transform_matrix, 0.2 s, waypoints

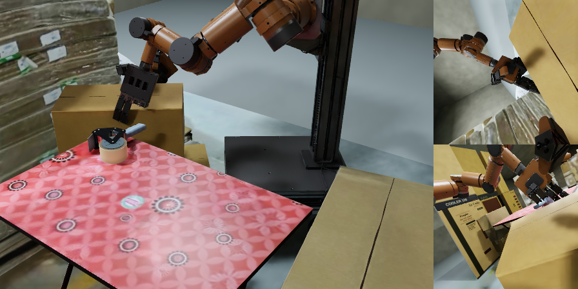R 650 -30 81, -11 99 5, -32 -8 94, 150, tips -93 -45 167, -190 -207 98, -165 -231 97, -37 -90 43, -19 -109 36. L 716 157 112, 14 -96 -25, -25 21 -95, 151, tips -95 46 167, -191 210 97, -165 233 98, -37 91 42, -18 109 35. Base. Camera 365 2171 946, -1 -87 -49, -100 1 0
right matrix: -0.941 -0.319 -0.109 0.650 -0.087 -0.083 0.993 -0.030 -0.326 0.944 0.050 0.081; gripper: 0.150; thumb: -0.093 -0.045 0.167; index: -0.190 -0.207 0.098; middle: -0.165 -0.231 0.097; ring: -0.037 -0.090 0.043; little: -0.019 -0.109 0.036
left matrix: -0.959 -0.245 0.143 0.716 -0.197 0.214 -0.957 0.157 0.204 -0.945 -0.254 0.112; gripper: 0.151; thumb: -0.095 0.046 0.167; index: -0.191 0.210 0.097; middle: -0.165 0.233 0.098; ring: -0.037 0.091 0.042; little: -0.018 0.109 0.035
base: 0.000 0.000 0.000

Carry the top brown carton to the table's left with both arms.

right matrix: -0.941 -0.323 -0.106 0.650 -0.083 -0.086 0.993 -0.032 -0.329 0.943 0.054 0.125; thumb: -0.094 -0.046 0.167; index: -0.190 -0.207 0.097; ring: -0.038 -0.091 0.042; little: -0.019 -0.109 0.035
left matrix: -0.961 -0.246 0.130 0.714 -0.185 0.215 -0.959 0.161 0.207 -0.945 -0.252 0.159; thumb: -0.094 0.046 0.167; index: -0.192 0.211 0.096; middle: -0.166 0.234 0.097; little: -0.019 0.109 0.034
base: 0.000 0.000 -0.001
